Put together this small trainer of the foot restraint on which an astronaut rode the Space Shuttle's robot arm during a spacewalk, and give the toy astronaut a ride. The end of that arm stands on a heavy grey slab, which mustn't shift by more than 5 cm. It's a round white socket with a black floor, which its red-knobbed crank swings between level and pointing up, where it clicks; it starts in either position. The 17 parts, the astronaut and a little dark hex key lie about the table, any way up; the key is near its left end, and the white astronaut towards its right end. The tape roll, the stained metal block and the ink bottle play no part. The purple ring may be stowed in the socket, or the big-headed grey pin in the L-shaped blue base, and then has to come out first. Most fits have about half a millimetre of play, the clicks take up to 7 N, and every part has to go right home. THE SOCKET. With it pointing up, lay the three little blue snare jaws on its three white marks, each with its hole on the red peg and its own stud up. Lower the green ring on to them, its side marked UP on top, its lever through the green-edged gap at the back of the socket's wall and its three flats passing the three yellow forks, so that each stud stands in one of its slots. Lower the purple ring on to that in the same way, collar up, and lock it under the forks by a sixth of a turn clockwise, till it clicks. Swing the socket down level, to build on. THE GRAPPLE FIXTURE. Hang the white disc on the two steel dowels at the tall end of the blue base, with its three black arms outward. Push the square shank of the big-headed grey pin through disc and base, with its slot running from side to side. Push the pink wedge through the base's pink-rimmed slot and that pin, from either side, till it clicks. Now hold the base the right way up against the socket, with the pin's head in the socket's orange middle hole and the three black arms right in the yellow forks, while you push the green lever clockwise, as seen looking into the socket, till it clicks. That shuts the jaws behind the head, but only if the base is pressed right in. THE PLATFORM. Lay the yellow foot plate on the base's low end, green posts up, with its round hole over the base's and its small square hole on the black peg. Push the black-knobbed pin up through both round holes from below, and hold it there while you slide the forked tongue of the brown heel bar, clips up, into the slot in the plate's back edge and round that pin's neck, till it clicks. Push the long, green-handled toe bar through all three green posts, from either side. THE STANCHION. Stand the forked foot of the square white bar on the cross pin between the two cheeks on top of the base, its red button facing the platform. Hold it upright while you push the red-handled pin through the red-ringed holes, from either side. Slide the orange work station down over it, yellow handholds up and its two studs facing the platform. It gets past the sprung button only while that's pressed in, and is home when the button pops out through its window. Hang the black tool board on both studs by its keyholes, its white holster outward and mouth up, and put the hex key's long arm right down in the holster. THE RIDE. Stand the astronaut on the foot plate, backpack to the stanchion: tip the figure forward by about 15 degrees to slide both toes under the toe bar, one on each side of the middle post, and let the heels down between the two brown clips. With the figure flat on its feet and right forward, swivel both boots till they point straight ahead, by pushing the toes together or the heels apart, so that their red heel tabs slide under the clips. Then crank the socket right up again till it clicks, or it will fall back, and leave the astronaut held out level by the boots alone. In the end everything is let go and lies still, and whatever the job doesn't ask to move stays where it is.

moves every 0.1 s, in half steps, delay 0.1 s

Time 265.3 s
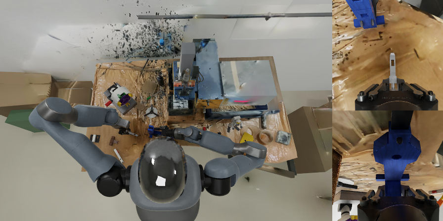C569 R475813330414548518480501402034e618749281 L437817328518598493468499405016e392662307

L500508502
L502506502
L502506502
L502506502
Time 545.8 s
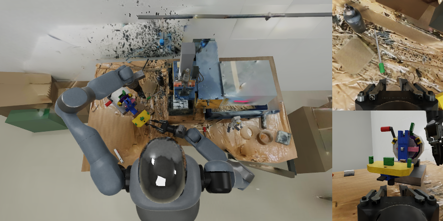C569 R472800344408517534535500594027e603769254 L464795388525597501544490411029e403674322

L494518523502488502500
L494516523502486500500
L497514508500492500500e525488510
L498514504e533480511
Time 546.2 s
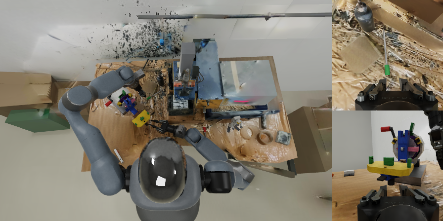C569 R472800344408517534535500594027e603769254 L464799391526597503553489416029e407673325

L497512510502498504500
L497516510
L498518504500496500500e529494512
L500518504e535488513
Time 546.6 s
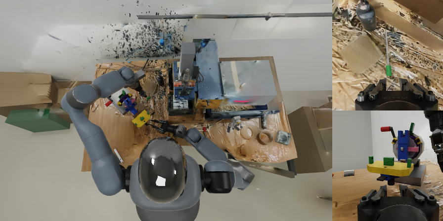C569 R472800344408517534535500594027e603769254 L464801392525597504554490416029e411672326

L494512506
L497510508500498502500
L498512506
L498514502500496500500e529492510
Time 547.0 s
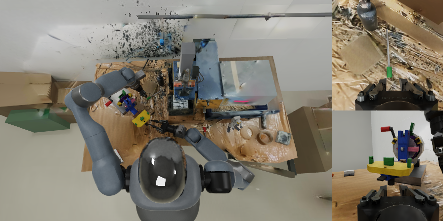C569 R472800344408517534535500594027e603769254 L464803393524597504555490417029e416670328

L500512504e533488510
L494508504
L496508506
L498512504500498502500
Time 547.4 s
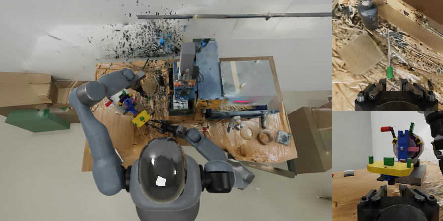C569 R472800344408517534535500594027e603769254 L465805394525597505556490418029e420670329

L500514502
L500514502500498500500e521500506
L500512504e521498506
L496510504500498502500
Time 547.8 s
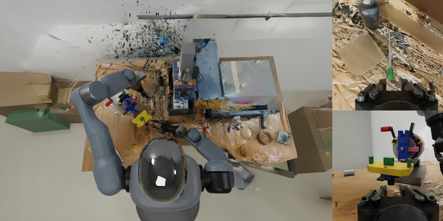C569 R472800344408517534535500594027e603769254 L465807394525597505557490419029e422671330

L496504504
L498504500
L498504500
L498504500
L498504500
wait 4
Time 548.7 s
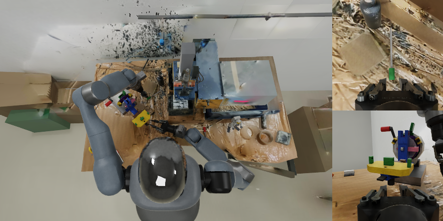C569 R472800344408517534535500594027e603769254 L465808395524597505558490419029e423671331

L502510500502500504500
L506516500506500506500
L510520493506500506500
L512518493504500504500
L512514495502502504500
